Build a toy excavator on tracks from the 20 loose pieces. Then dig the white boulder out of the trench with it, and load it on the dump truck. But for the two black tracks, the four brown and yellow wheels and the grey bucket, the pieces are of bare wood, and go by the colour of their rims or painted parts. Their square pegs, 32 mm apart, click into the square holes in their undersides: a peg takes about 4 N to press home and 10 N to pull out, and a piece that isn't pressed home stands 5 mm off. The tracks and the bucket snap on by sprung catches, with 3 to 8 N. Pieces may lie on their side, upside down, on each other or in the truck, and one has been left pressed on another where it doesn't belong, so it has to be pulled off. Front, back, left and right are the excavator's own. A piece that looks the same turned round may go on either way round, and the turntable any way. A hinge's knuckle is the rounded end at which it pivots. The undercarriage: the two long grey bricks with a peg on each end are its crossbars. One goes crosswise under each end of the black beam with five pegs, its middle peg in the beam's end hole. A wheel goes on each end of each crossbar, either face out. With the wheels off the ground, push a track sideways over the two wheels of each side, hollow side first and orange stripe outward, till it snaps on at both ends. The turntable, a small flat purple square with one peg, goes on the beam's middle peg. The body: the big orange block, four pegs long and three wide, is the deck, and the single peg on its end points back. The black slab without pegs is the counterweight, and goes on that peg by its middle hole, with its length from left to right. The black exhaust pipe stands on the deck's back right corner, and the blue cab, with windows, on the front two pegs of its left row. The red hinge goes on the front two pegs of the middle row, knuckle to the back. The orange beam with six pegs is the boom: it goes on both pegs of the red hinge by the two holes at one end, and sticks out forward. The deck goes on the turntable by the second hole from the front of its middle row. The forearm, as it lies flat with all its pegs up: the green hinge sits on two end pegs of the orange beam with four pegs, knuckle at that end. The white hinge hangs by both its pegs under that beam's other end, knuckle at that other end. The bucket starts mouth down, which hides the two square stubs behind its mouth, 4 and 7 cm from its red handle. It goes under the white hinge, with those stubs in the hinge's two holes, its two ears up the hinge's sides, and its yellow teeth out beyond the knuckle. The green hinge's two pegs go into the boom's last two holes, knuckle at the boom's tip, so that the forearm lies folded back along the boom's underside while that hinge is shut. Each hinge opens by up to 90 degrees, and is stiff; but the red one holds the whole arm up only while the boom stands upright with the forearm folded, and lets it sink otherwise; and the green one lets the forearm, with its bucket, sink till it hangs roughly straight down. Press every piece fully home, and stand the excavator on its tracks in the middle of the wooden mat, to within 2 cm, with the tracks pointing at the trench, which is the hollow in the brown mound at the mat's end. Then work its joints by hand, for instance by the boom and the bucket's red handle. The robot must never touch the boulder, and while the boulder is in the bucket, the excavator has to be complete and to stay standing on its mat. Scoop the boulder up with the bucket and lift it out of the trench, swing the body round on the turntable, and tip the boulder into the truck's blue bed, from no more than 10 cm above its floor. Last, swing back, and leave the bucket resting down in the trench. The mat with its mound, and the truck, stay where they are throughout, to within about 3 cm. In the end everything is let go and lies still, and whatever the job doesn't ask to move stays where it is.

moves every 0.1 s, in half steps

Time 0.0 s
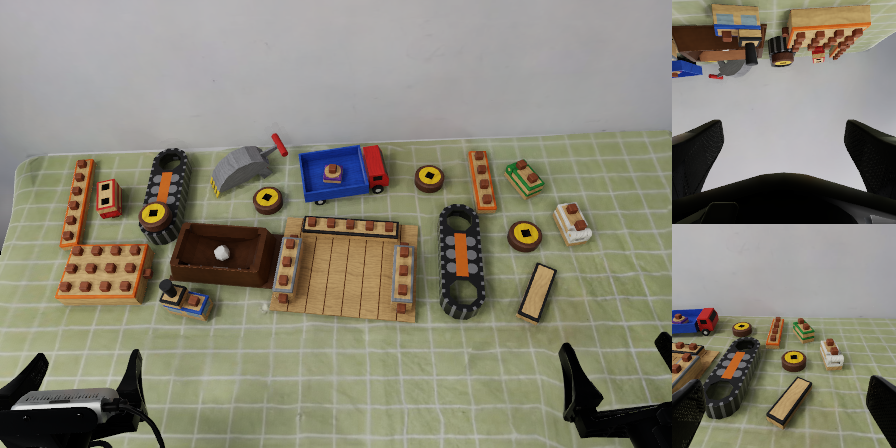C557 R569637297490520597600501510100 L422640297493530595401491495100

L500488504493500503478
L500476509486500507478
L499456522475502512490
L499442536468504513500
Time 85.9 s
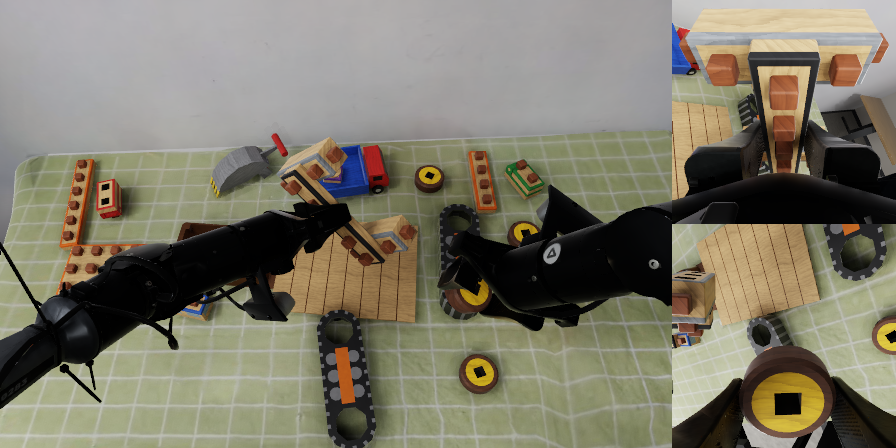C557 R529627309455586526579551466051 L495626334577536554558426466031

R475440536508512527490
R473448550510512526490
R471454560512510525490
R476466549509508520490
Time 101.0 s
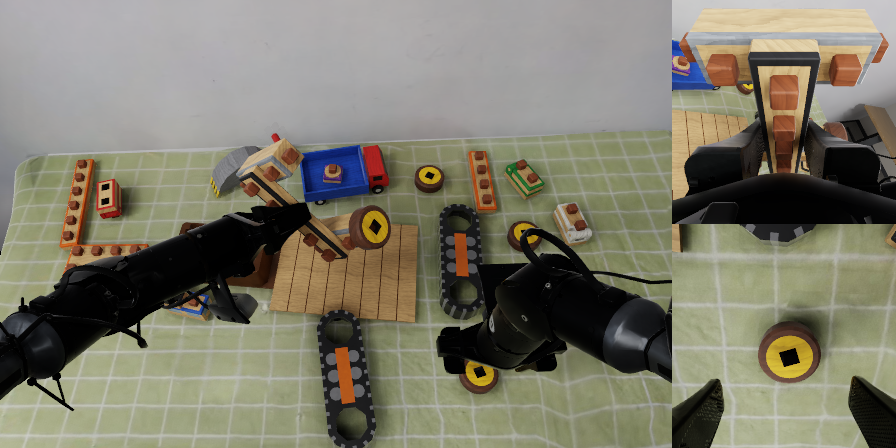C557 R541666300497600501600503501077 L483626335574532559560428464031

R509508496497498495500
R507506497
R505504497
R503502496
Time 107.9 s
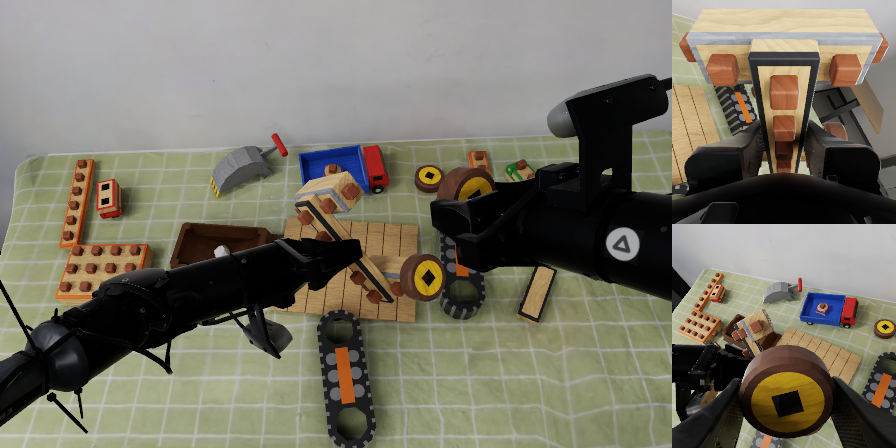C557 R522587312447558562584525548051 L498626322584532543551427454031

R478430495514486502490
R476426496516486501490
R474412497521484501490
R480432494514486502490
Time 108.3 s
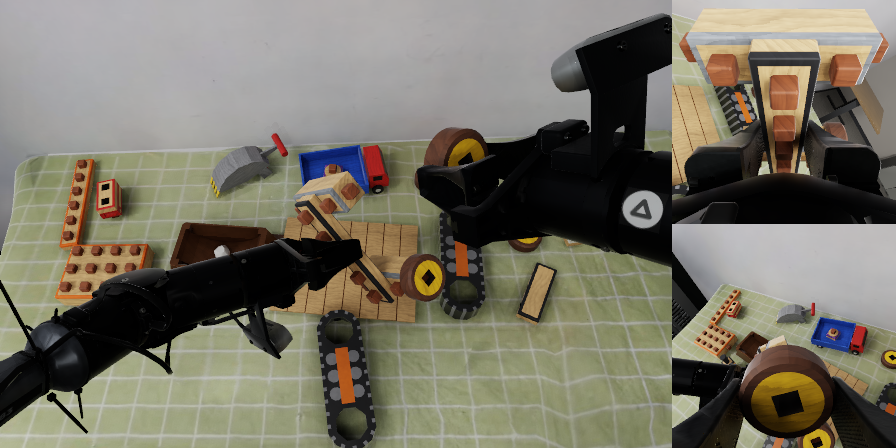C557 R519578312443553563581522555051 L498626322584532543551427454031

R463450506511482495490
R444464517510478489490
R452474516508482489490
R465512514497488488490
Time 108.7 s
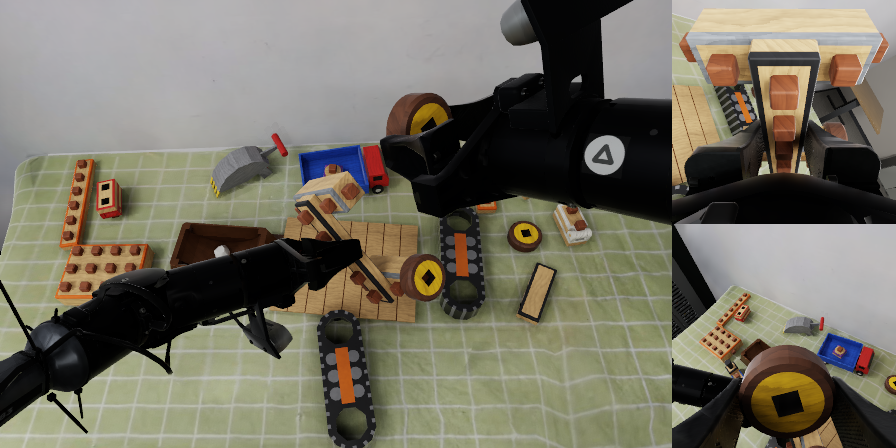C557 R512572315440552561576515563051 L498626322584532543551427454031

R475544514490494487490
R475564518484496485490
R481548511489496490490
R485556509486496489490
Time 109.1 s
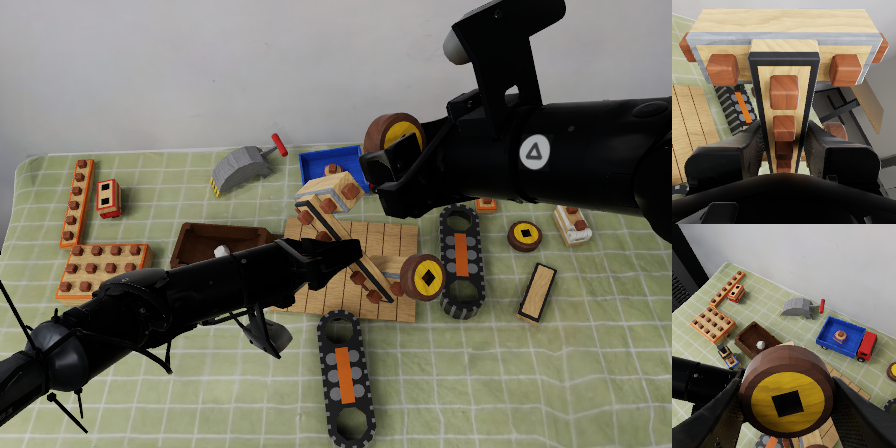C557 R508581319444561556577513563051 L498626322584532543551427454031

R486562509486498489490
R486570509483498488490
R488558508486498489490
R490546507489498492490
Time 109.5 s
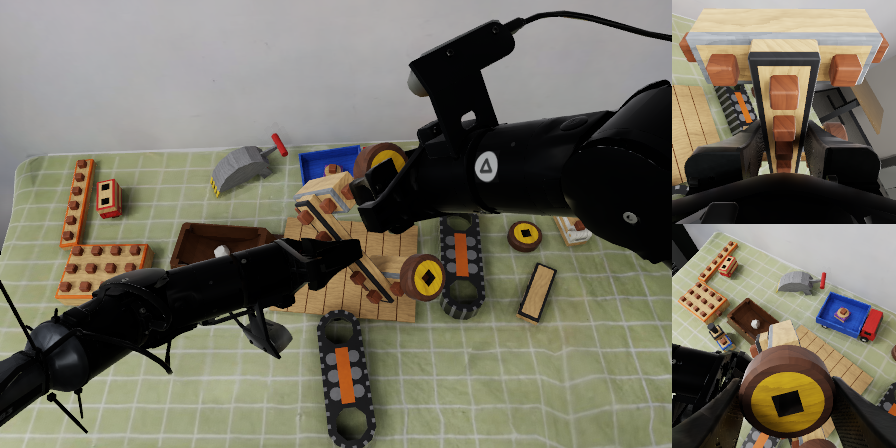C557 R506592321448569550577513562051 L498626322584532543551427454031

R489536505493498494490
R491530504494498496490
R492524506495498498490
R491514504
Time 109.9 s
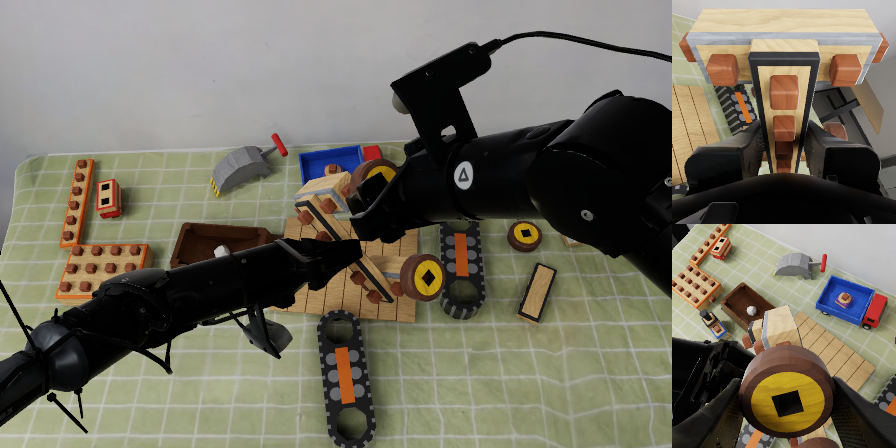C557 R505598322451573547578513562051 L498626322584532543551427454031

R490508507
R488504508
R486504509
R486504509
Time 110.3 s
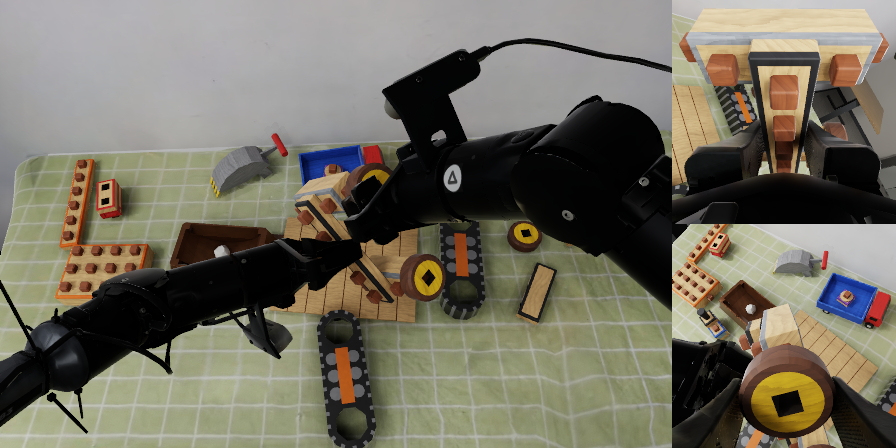C557 R504601323451574546578513562051 L498626322584532543551427454031

R488504508
R491498504
R492494502
R494492501
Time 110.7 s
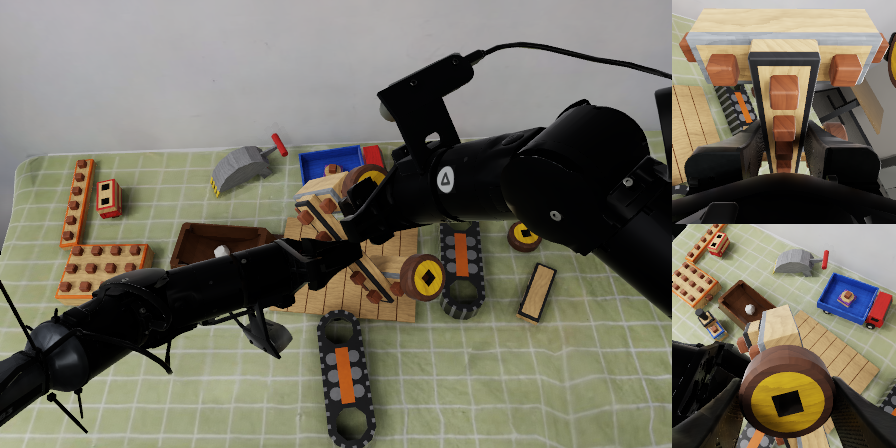C557 R503602324451574546578513562051 L498626322584532543551427454031

R496492500
R496490500
R496492500
R496492500
R498492501
R500494500
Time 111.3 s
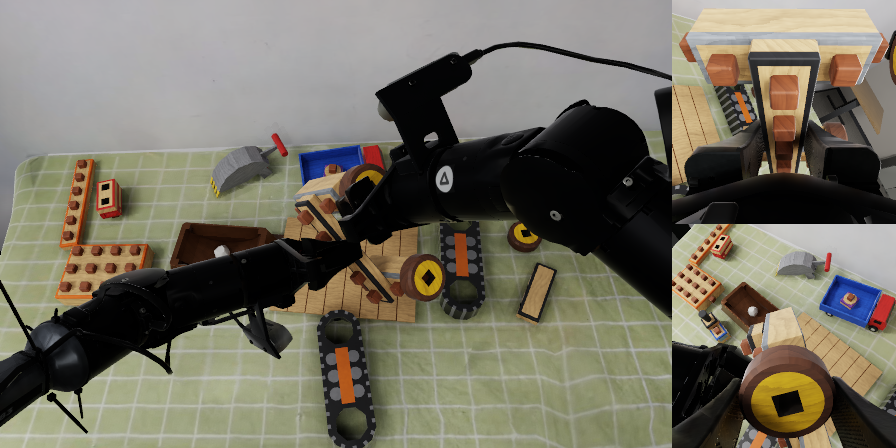C557 R503602323450573546577513562051 L498626322584532543551427454031

R500494500
R500494500
R501496502
R501496502
R500496500
R500496500
hold
R498500505
R495504509499498503490
R496506511
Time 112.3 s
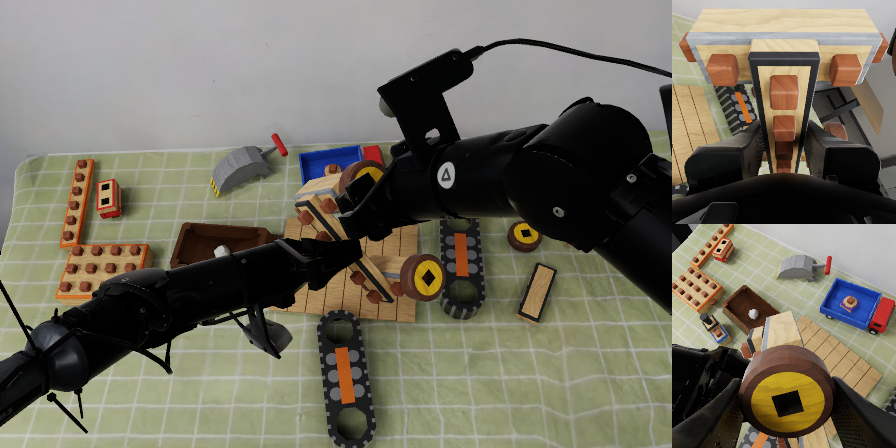C557 R503601324449572547577514563051 L498626322584532543551427454031

R493512510
R492516511
R493516508
R494514505
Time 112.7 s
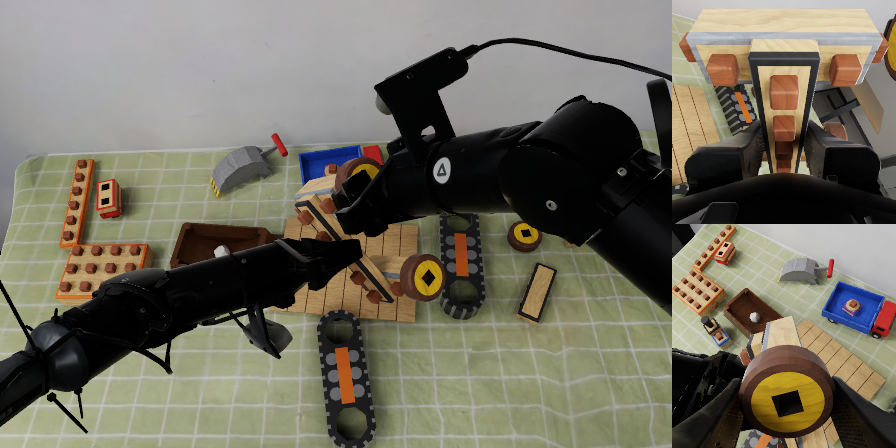C557 R502602326448572546576514563051 L498626322584532543551427454031

R497512504
R498510501
R498510501
R498508501
R498508501
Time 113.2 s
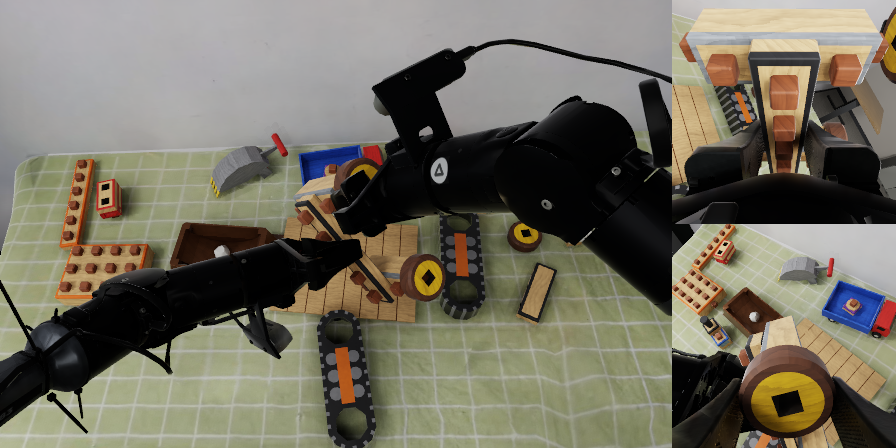C557 R501602326448572546576514563051 L498626322584532543551427454031

R500506500
hold
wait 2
R502504499498498501490
R504504498497496499490
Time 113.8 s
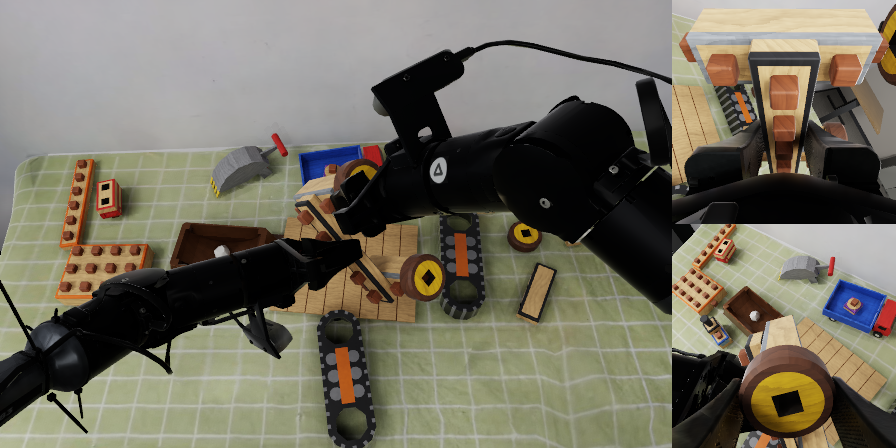C557 R501603326448572545576515563051 L498626322584532543551427454031

R501508502
R497510504
R495510504
R495510504
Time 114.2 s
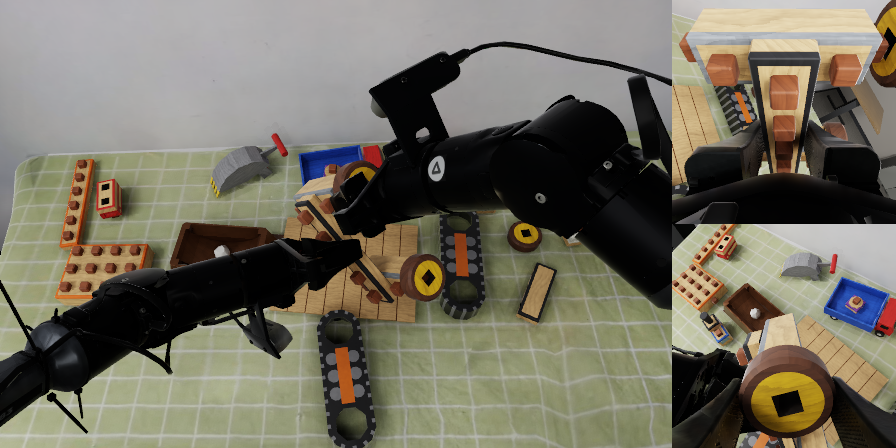C557 R501604326448573544575515564051 L498626322584532543551427454031

R495506504
R495506503
R496504502
R498504501
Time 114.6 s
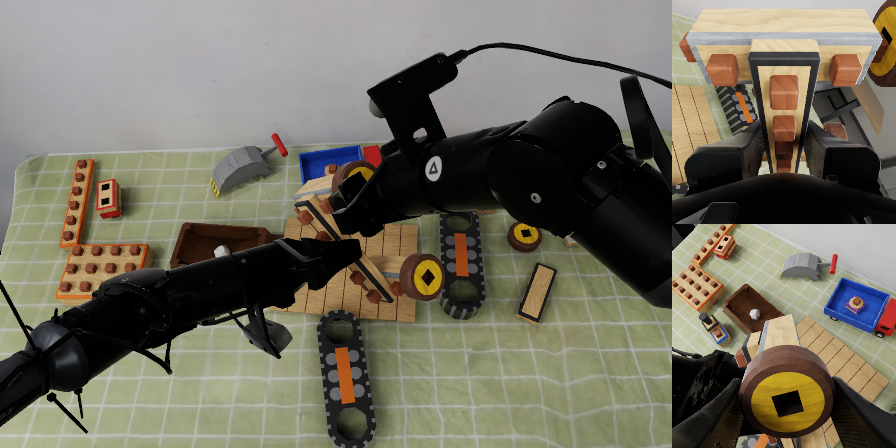C557 R501605327448573544575515564051 L498626322584532543551427455031

R497504499
R498504501
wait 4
R496506502 L505496496502502499490
R495512504496498502490 L506492493503504496490
R494516505 L512482488506508495490
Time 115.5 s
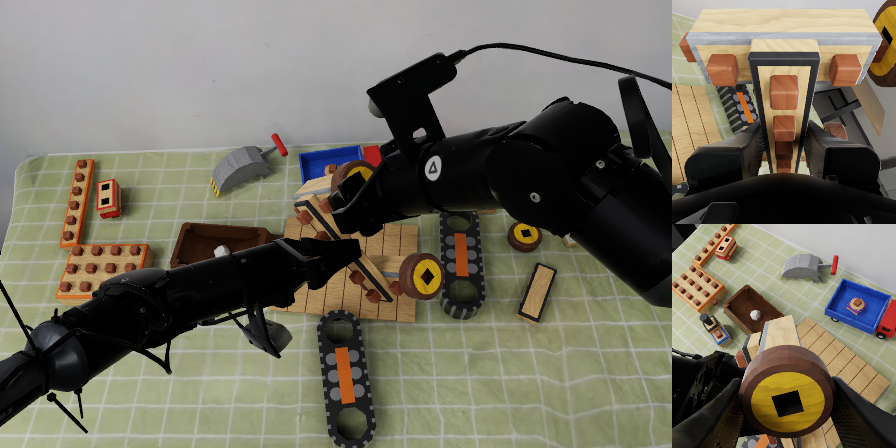C557 R500605327447572544575515565051 L498626322584533544552427455031

R494518505496498500490 L517474483507510492490
R495518504 L520472482507512492490
R495522504496500495490 L523468478509514491490
R494526505496500495490 L524462476511516490490
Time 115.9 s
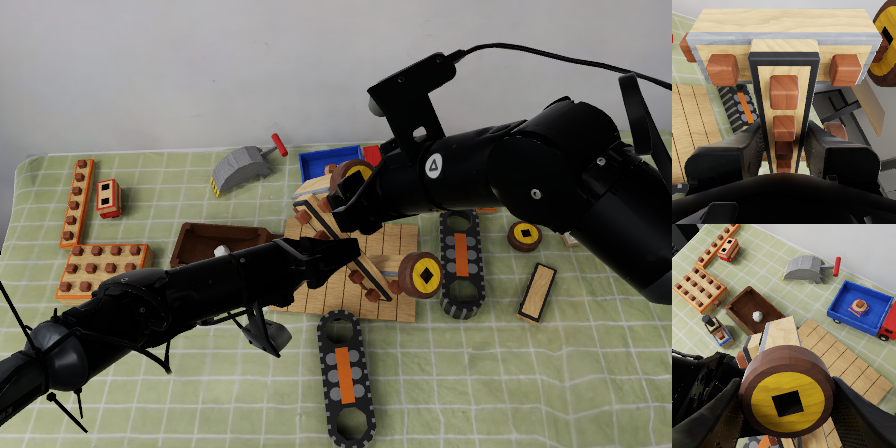C557 R500605327446572544574516565051 L498626323584533544552427456031

R494528505494500496490 L528458474513516490490
R494532507493502494490 L530454470515518489490
R494534507493500494490 L531450468516520488490
R494536507492500493490 L534446464517522485490
R496536506492502493490 L534446464517522485490
R495536504493500494490 L534446464518522487490
